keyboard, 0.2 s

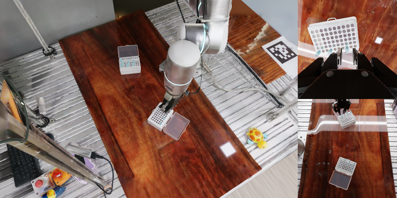R 119 902 400, 0 100 1, 69 -1 72, 23. Camera 1001, 2 89 45, 100 -2 0

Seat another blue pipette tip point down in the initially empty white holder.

> f3 w1 x1
